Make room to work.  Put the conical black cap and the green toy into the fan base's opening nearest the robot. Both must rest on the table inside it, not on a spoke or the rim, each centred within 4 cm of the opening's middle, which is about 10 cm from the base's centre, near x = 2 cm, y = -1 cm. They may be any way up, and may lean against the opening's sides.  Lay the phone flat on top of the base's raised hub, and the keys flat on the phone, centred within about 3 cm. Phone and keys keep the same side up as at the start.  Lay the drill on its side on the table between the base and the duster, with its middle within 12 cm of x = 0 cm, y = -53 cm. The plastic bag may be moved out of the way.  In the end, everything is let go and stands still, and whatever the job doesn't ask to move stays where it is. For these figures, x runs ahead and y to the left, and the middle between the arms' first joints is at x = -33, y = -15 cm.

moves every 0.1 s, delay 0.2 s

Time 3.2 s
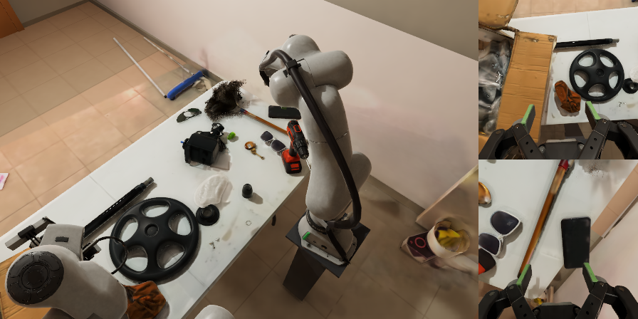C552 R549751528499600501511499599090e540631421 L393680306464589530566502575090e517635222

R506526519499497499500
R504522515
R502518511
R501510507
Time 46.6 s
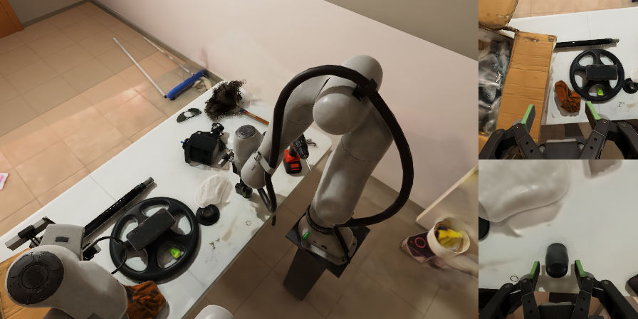C552 R502769416504600497554500584058e555610383 L393680306464589530566502575090e517635222

R500501500500500500460
R500501500500501500460
R500501500500501500460
R500501500500500500460
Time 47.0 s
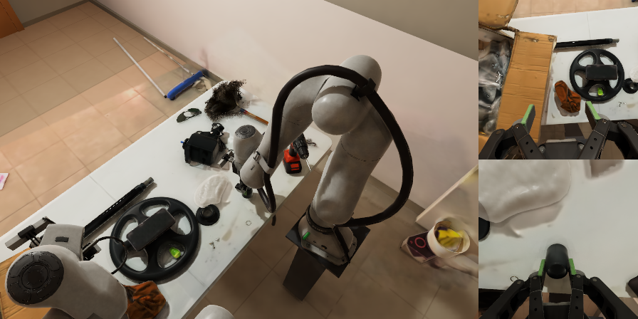C552 R502769416504600497554500584043e555610383 L393680306464589530566502575090e517635222

hold
R500486500
R500471500
R497460496
R496462493
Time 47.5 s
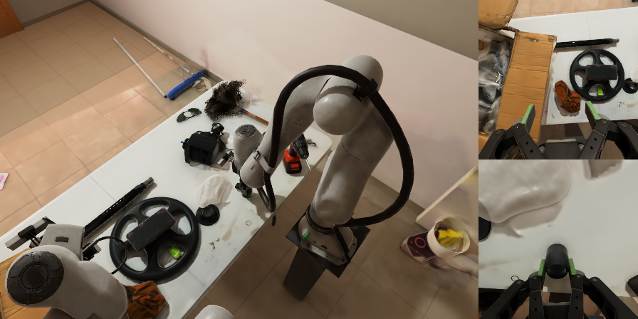C552 R501764416504600497554501584043e560609381 L393680306464589530566502575090e517635222

R487476486
R480482481
R475491476
R475495476
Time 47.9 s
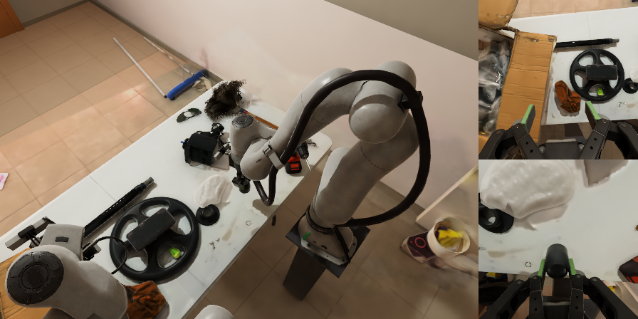C552 R497753411504600497554500584043e571608375 L393680306464589530566502575090e517635222

R475499476
R474499476
R474499476
R474499477
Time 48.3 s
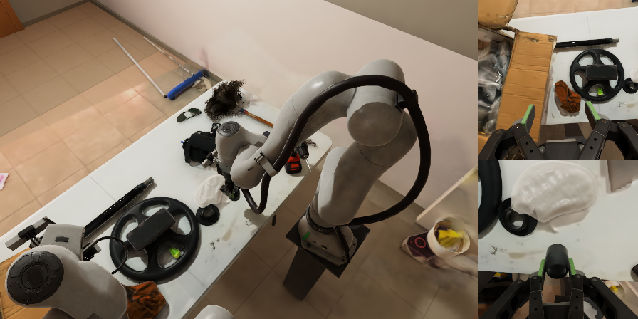C552 R486752401504600497554500584043e566608375 L393680306464589530566502575090e517635222

R474499477
R474498476
R474498476
R474498476
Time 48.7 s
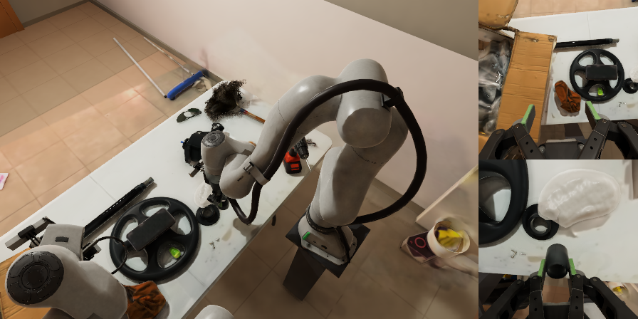C552 R474752390504600497554501584043e558609375 L393680306464589530566502575090e517635222

R474498476
R475498476
R475498476
R474498476
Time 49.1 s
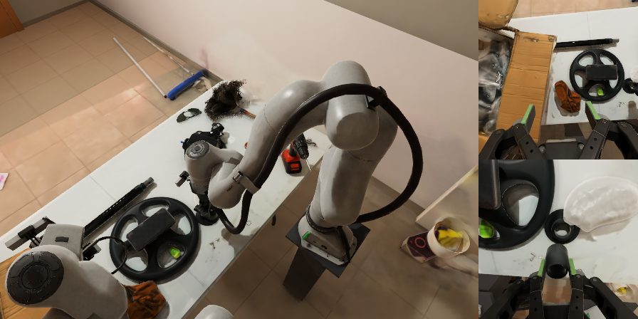C552 R463752379503600497554501584043e550610374 L393680306464589530566502575090e517635222

R474498477
R474498477
R475498477
R474498477
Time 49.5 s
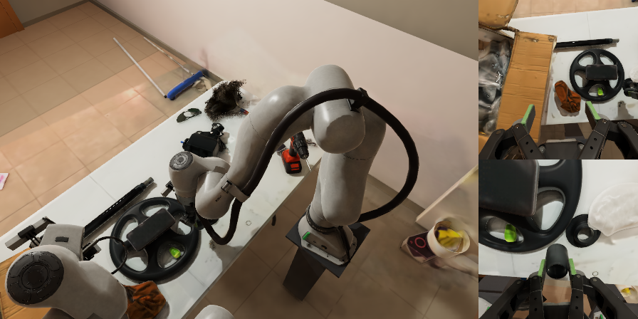C552 R453752369504600497554501584043e542613373 L393680306464589530566502575090e517635222

R474498477
R474498478
R474498477
R474498477
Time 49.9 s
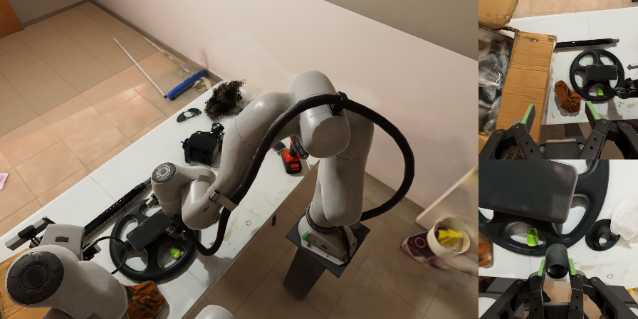C552 R443752360504600497554501584043e535616372 L393680306464589530566502575090e517635222

R485498487
R487500490
R487501490
R483502485
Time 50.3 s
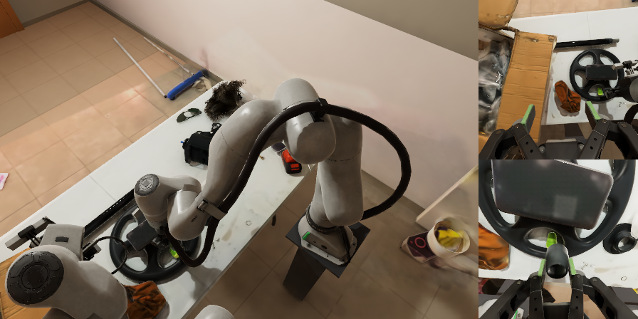C552 R436753354504600497554501584043e528619371 L393680306464589530566502575090e517635222

R490501492
R493500497
R494500496
R492502494
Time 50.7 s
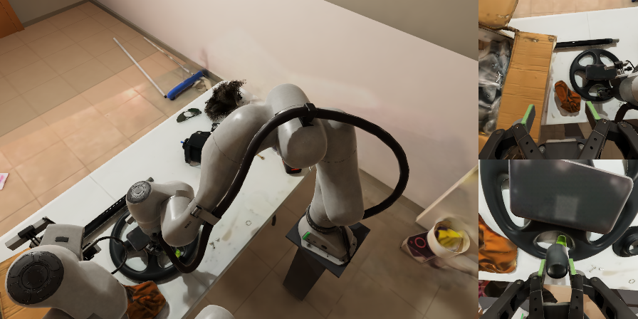C552 R431755349504600497554501584043e523622370 L393680306464589530566502575090e517635222

R493502495
R494500497
R495500496
R494500496
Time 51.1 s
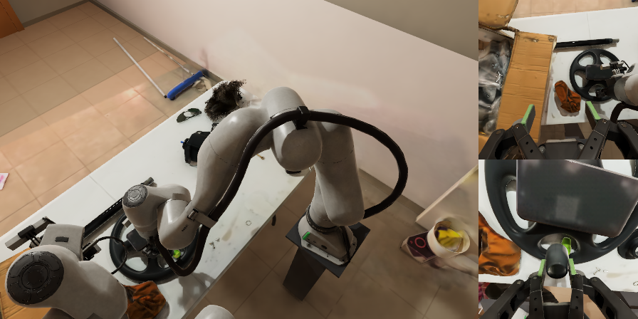C552 R429756347504600497554501584043e521624370 L393680306464589530566502575090e517635222

R494500497
R496499499
R499497500
R500496501
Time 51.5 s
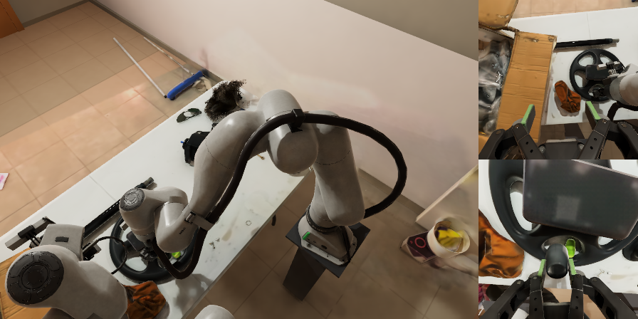C552 R427758345504600497554501584043e520625369 L393680306464589530566502575090e517635222

R500496501
R500496501
R500496501
R500497501
hold
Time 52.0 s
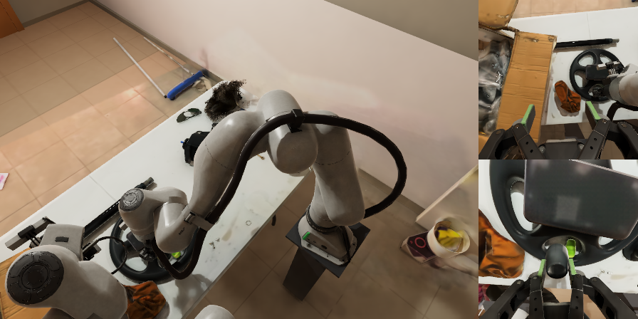C552 R427757345504600497554501584043e519625369 L393680306464589530566502575090e517635222

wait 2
R500504500
R500509500
R500512500
R499511500
R499509500
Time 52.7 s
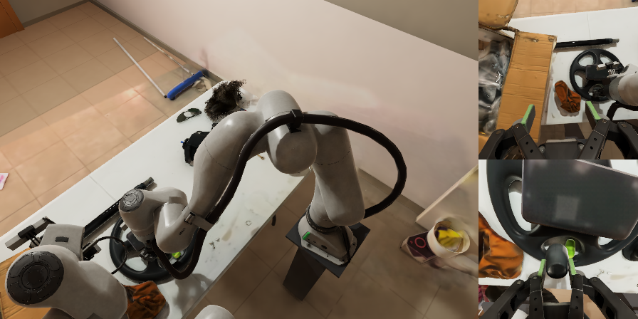C552 R427759345504600497554500584043e519626369 L393680306464589530566502575090e517635222

R499509500
R499510500
R499510500
R499509501
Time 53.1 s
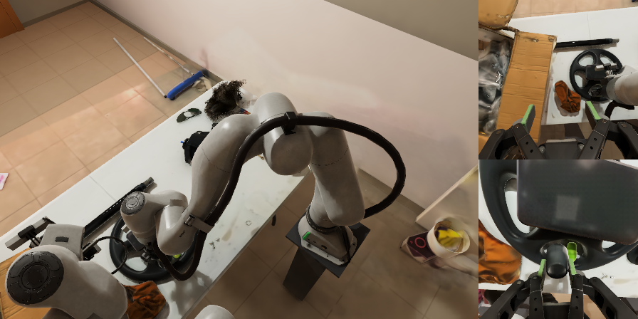C552 R427763345504600497554500584043e517627369 L393680306464589530566502575090e517635222

R499509500
R499506500
R499506500
R499507501
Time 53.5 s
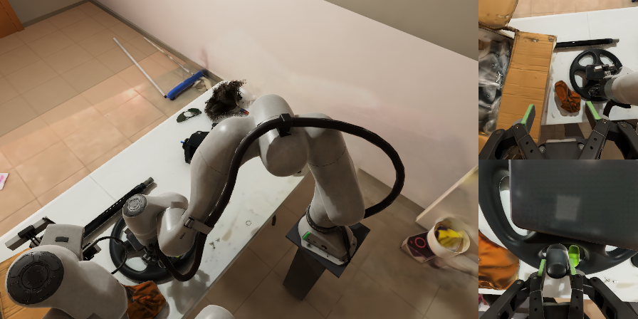C552 R427766345504600497554500584043e515629369 L393680306464589530566502575090e517635222

R499507500
R498505500500500500514
R498501500500500500506
R499501500500500500506
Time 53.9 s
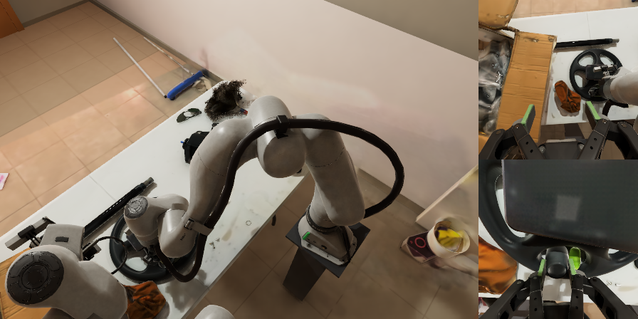C552 R427768345504600497554500584046e514630369 L393680306464589530566502575090e517635222

hold
hold
hold
hold
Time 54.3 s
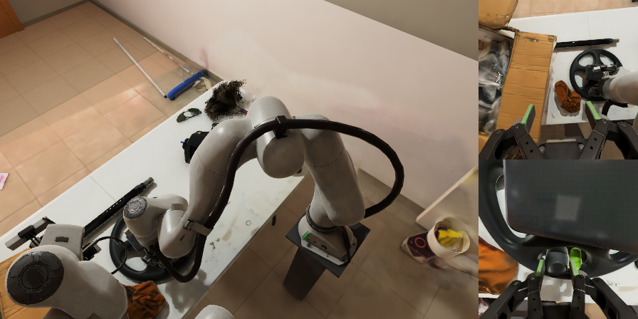C552 R426768345504600497554501584049e516628369 L393680306464589530566502575090e517635222

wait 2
R500485500
R500470500
R505462506500501499493
R510467511500501499493
R515484521500502500494
R519492526500503500500
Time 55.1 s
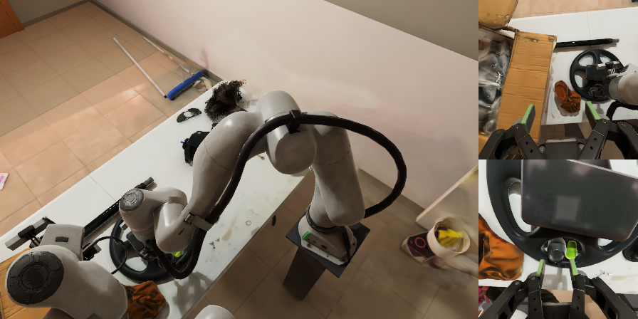C552 R428755349504600497555500583042e522624370 L393680306464589530566502575090e517635222

R521498529500504500500
R519499529500504501500
R520500528500503501500
R520500529500503500500
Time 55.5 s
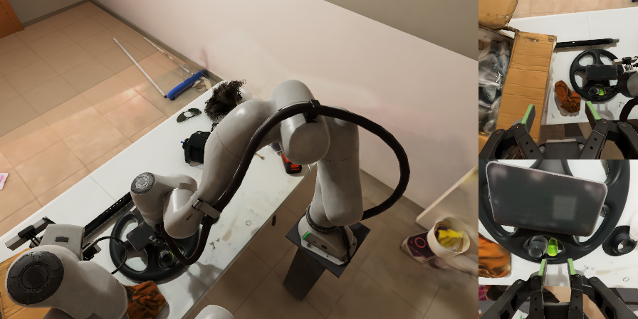C552 R436754360504600497560500580041e529619373 L393680306464589530566502575090e517635222

R520500529500503500500
R519499529501503500500
R520500528501503501500
R520499528500503501500
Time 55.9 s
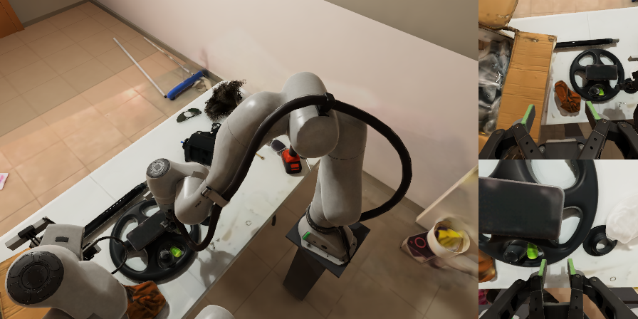C552 R444754373504600497564500577041e535616375 L393680306464589530566502575090e517635222

R520500530500503501500
R520500530500503500500
R519500528500503500500
R519499528500504500500
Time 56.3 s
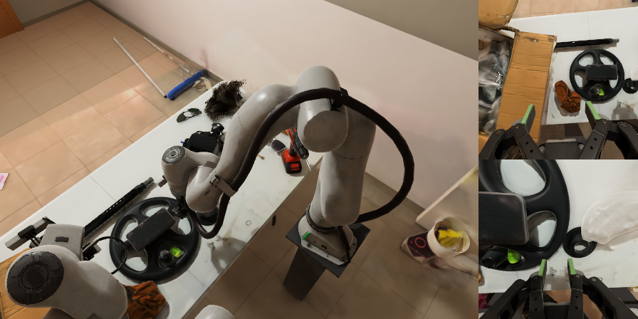C552 R451754384503600498567500574041e540614377 L393680306464589530566502575090e517635222

R519499529501504501500
R520500529501503501500
R520500528500503500500
R520500529500503500500
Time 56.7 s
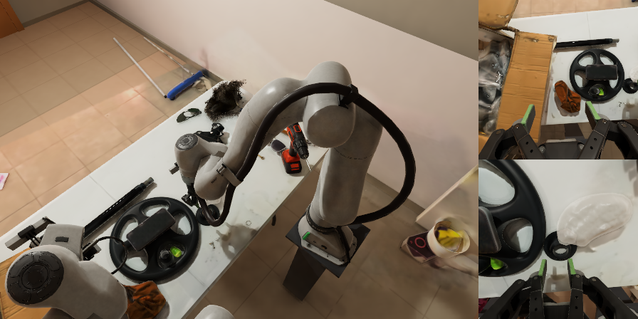C552 R459754396502600498571500570041e544612378 L393680306464589530566502575090e517635222

R519499529500503500500
R520500528501503500500
R519500529501503500500
R519500529501503501500
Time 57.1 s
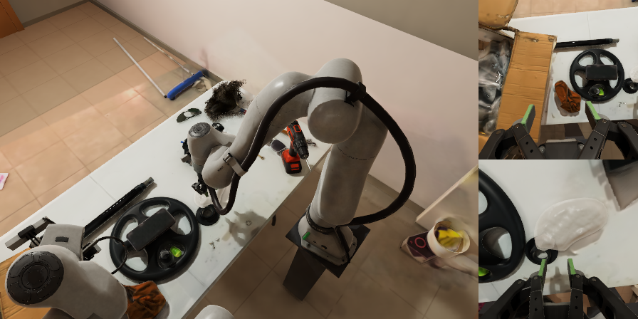C552 R467754408502600498575500566041e548611380 L393680306464589530566502575090e517635222

R520499529500503501500
R520500529500503500500
R519500529500503500500
R519500529501503500500
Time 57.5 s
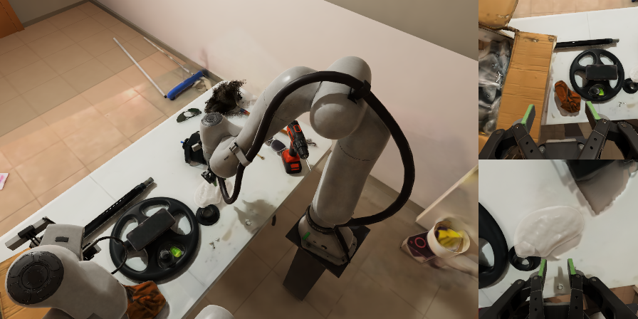C552 R475754420501600498578500562041e552610382 L393680306464589530566502575090e517635222

R520500529501503500500
R520499528501503500500
R519500529500503500500
R519500529500503500500
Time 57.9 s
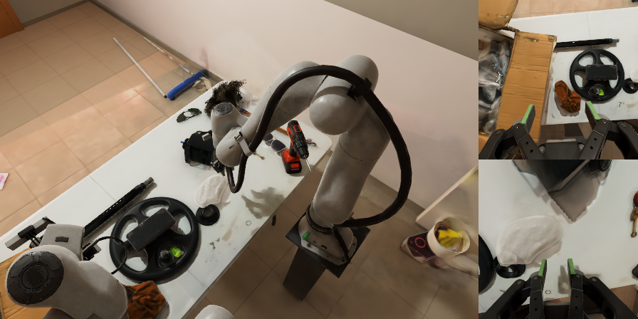C552 R483754432501600499581500558041e554610384 L393680306464589530566502575090e517635222

R519500529500503500500
R518500529500503500500
R518501529500503500500
R518501530500503500500
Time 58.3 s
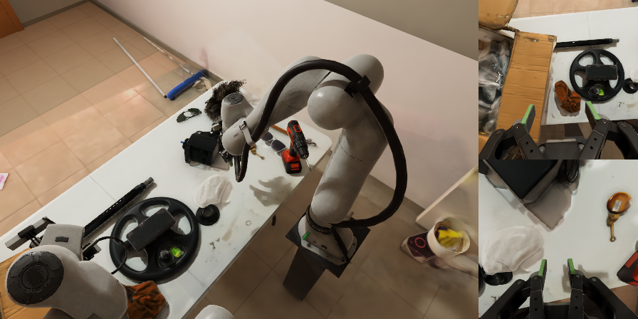C552 R491754444500600499584500554041e555610387 L393680306464589530566502575090e517635222

R518501529501503500500
R518502529501503500500
R518505528500503500500
R518508529500503500500
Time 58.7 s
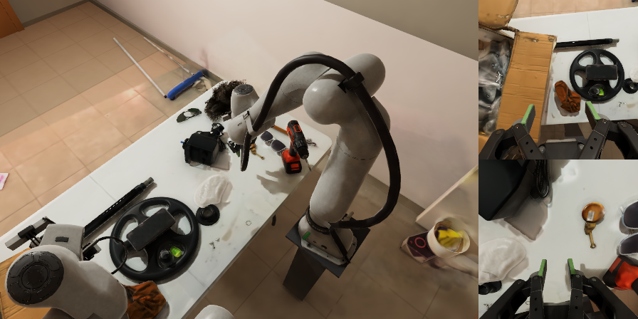C552 R500755458500600500587500549041e554611391 L393680306464589530566502575090e517635222

R509506517
R507507513
R507508512
R511510518
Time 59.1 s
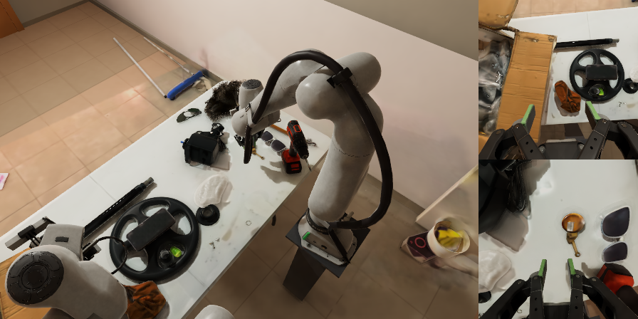C552 R504757465500600500588500547041e552613394 L393680306464589530566502575090e517635222

R506507511
R502505506
R504505506
R505507508
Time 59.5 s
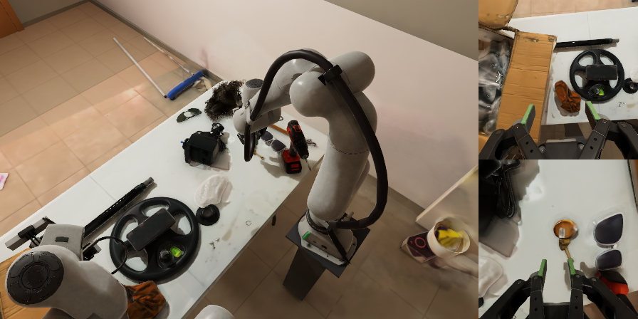C552 R507760470500600500588500547041e549614397 L393680306464589530566502575090e517635222

R504506507
R502504505
R503504505
R503504505
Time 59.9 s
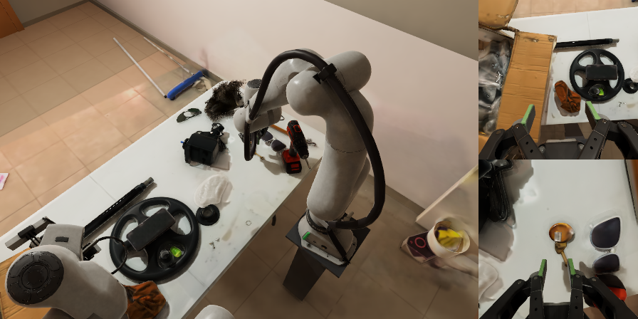C552 R510763473500600500588500547041e548616400 L393680306464589530566502575090e517635222

R502505505
R501503503
hold
hold
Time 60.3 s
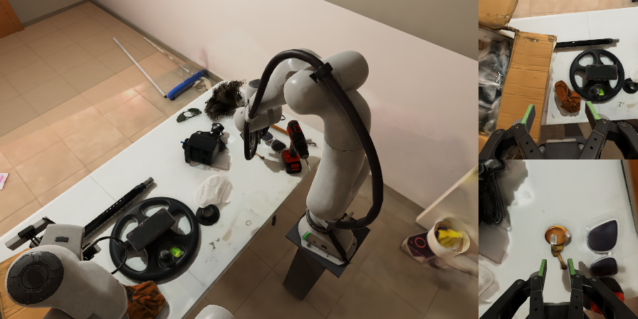C552 R511764474500600500588500547041e547616401 L393680306464589530566502575090e517635222

hold
R499510499
R500518499
R500517500
R500513501
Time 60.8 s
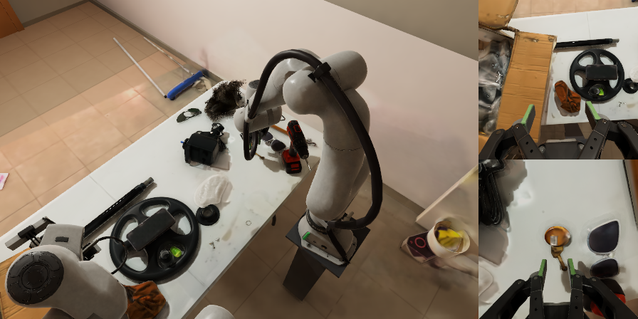C552 R511768474500600500588500547041e545617402 L393680306464589530566502575090e517635222

R499509501
R500513500
R499512501
R499508500
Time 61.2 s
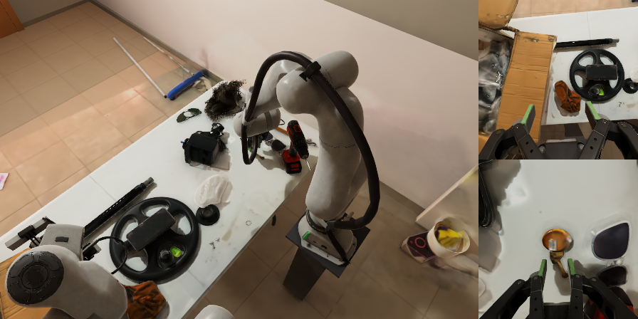C552 R511773474500600500588500547041e542620405 L393680306464589530566502575090e517635222

R500507501
R500505500
R499506500
R499506500
